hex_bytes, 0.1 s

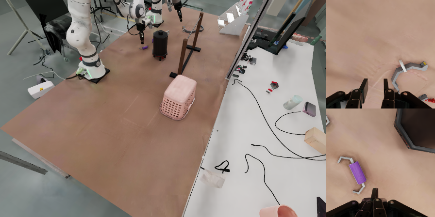R -148 781 1302, 5 99 -13, 23 -14 -96, 0. L 221 696 1619, 36 93 8, -12 -4 99, 30. Camera 871, 5 81 58, 100 -6 0

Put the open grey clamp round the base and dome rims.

7DA8437EA7FD7F287CFFF7F684B8887CE7D7794A90
